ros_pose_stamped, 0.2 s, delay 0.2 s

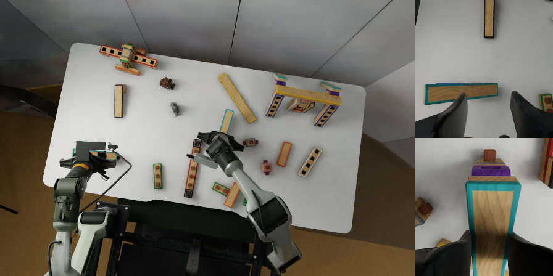R 348 -49 89, 26 -3 -97, 12 99 1, 31. L 215 341 228, 45 11 -89, 17 -99 -4, 46. Camera 210 -23 1295, 11 2 -99, 18 -98 0
right_pose: {position: {x: 0.3477, y: -0.0491, z: 0.0887}, orientation: {x: 0.061, y: 0.990, z: -0.005, w: 0.131}}
right_gripper: {position: 0.0313}
left_pose: {position: {x: 0.2148, y: 0.3411, z: 0.2277}, orientation: {x: -0.969, y: -0.077, z: -0.234, w: 0.037}}
left_gripper: {position: 0.0456}

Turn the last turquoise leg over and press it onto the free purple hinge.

right_pose: {position: {x: 0.3476, y: -0.0498, z: 0.0848}, orientation: {x: 0.061, y: 0.989, z: -0.007, w: 0.132}}
right_gripper: {position: 0.0000}
left_gripper: {position: 0.0459}
